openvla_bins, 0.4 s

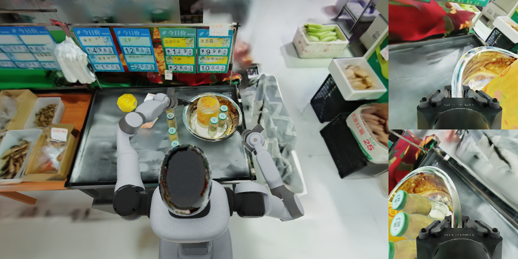R 281 -10 1396, -13 -24 96, 67 69 26, 19. L -22 -191 1506, 61 -8 79, 78 26 -57, 21. Camera 1324, -2 -52 -85

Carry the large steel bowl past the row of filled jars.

128 129 129 128 128 128 0 128 129 129 128 128 128 0
